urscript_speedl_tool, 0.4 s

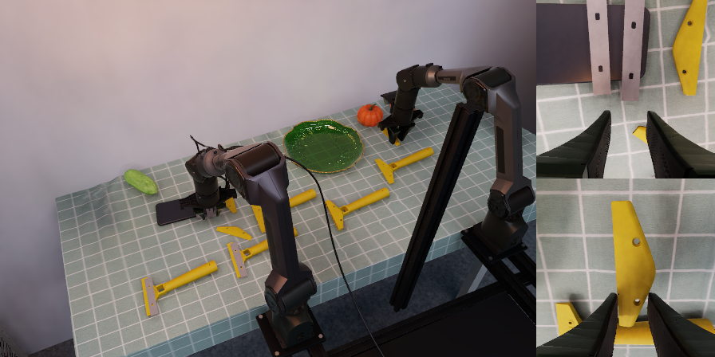R 390 961 1124, 1 100 1, 91 -1 41, 24. L -156 971 833, -3 98 18, 97 -2 26, 29. Camera 1016, 0 71 70, 100 0 0

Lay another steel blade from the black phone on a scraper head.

speedl(in_tool([0.000, -0.001, 0.000, 0.00, 0.00, 0.00]), a=5) # right
rq_move(203) # right
speedl(in_tool([-0.001, 0.004, 0.022, 0.01, 0.02, 0.03]), a=5) # left
rq_move(179) # left
